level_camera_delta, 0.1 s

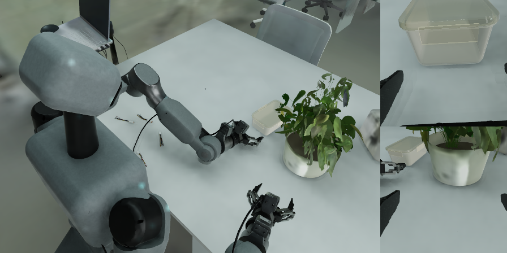R 275 840 525, 49 29 82, 85 1 -52, 100. L 281 973 913, 71 36 61, 65 0 -76, 99. Camera 999, 0 72 70, 100 0 0

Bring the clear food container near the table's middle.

L506506506500500500501
